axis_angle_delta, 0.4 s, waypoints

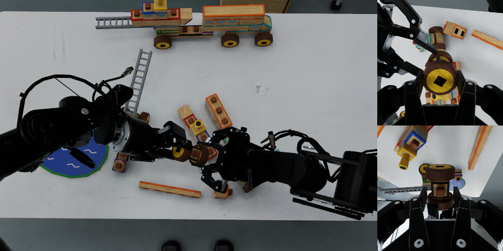R 323 -5 167, 27 66 -70, -96 27 -11, 46. L 333 39 168, -7 -70 -71, -28 69 -66, 52. Camera 166 21 1005, 26 0 -97, -1 -100 0

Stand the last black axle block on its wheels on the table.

right position: 0.4 1.6 -1.7; rotation: -0.01 0.74 0.67 0.6; gripper: 4.7
left position: 0.0 0.0 0.0; rotation: -0.41 0.91 0.06 0.1; gripper: 1.1
